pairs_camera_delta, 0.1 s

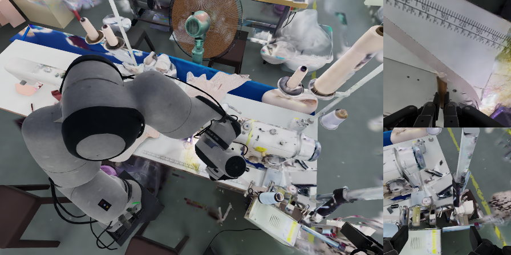R 430 275 448, 28 2 96, 80 55 -24, 89. L 126 126 902, -3 2 100, -100 7 -3, 10. Camera 920, 0 -42 -91

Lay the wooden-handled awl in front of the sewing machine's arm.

L: position x=-8 y=+15 z=-13 rotation rx=+0.2 ry=+0.2 rz=-0.1 grip=-10
